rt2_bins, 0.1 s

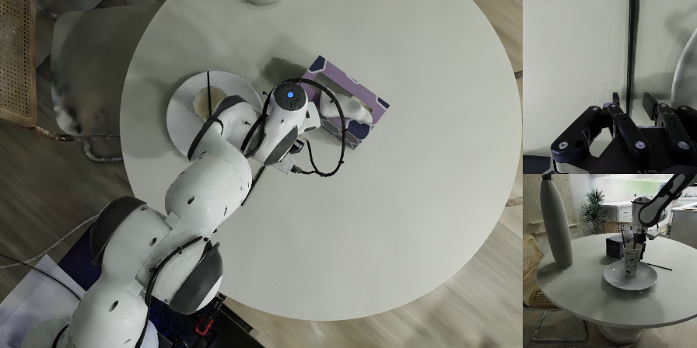R 636 23 22, -10 -1 -100, -12 99 0, 40. Camera 380 -119 1321, 13 9 -99, 61 -79 0

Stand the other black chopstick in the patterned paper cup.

0 127 128 126 128 128 128 139
